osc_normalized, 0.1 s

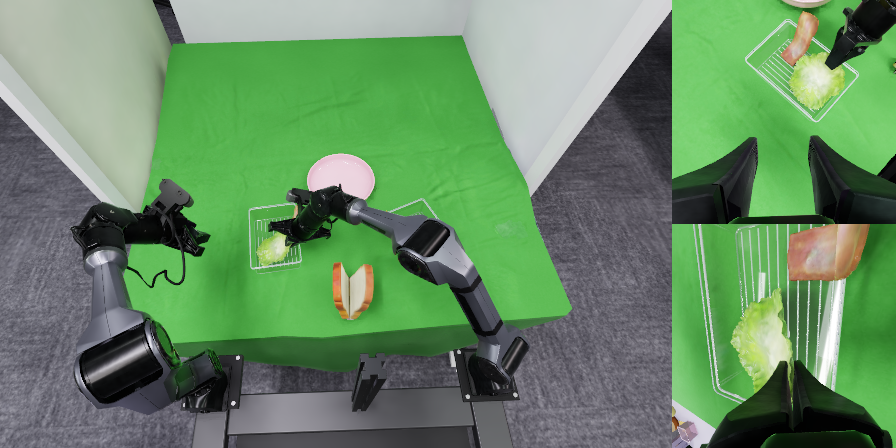R 338 134 64, 4 50 -87, 9 -87 -49, 4. L 286 315 230, 42 -37 -82, -66 -75 0, 38. Camera -140 28 933, 52 -2 -86, -5 -100 -1

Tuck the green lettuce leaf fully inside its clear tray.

[0.000, 0.000, 0.000, 0.000, 0.000, 0.000, 0.98, 0.000, 0.000, 0.000, 0.000, 0.000, 0.000, 0.24]
